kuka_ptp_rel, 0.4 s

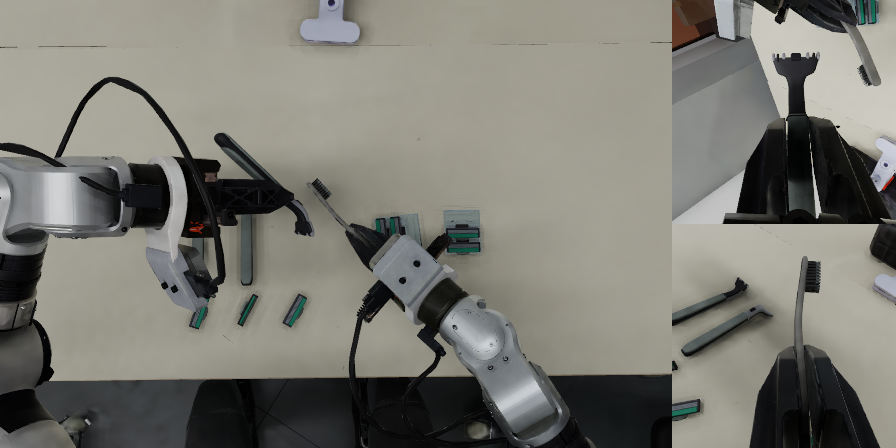R joints -10 -36 14 -37 24 38 18, 289 -52 103, 65 68 -34, 74 -67 8, 5. L joints -75 50 -30 22 9 -69 -59, 302 22 232, 11 -81 -58, 23 59 -77, 13. Camera 159 -31 852, 19 0 -98, -2 -100 0

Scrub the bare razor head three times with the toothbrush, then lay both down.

R: PTP_REL {A1 -7.31, A2 -8.66, A3 -4.94, A4 16.21, A5 4.83, A6 -24.23, A7 35.47}
R: GRIP(0.0)
L: GRIP(0.0)
